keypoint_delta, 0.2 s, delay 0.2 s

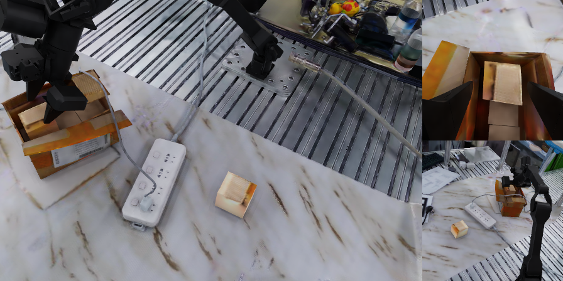R -294 540 465, -41 84 -35, -65 0 76, 70. Camera 690, 7 80 60, 100 -9 0

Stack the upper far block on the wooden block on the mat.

R494500497505501498498501504
